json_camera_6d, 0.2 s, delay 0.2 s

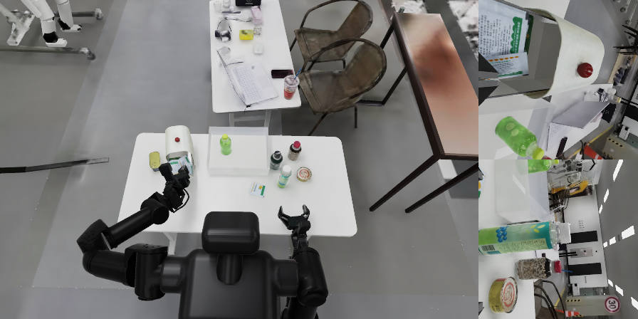R 253 212 1393, -10 -86 50, 99 -4 13, 107. L -263 46 1394, 9 -55 83, 94 -22 -25, 2. Camera 1422, 0 -48 -88
{"right": {"position": [0.253, 0.212, 1.393], "rotation": [0.090, -0.511, -0.855, 0.991, -0.042, 0.130], "gripper": 0.107}, "left": {"position": [-0.263, 0.046, 1.394], "rotation": [-0.320, -0.807, -0.496, 0.943, -0.222, -0.247], "gripper": 0.002}}

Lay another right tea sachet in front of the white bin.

{"right": {"position": [0.253, 0.212, 1.393], "rotation": [0.090, -0.511, -0.855, 0.991, -0.042, 0.130], "gripper": 0.107}, "left": {"position": [-0.279, 0.024, 1.342], "rotation": [-0.340, -0.711, -0.615, 0.940, -0.232, -0.251], "gripper": 0.000}}
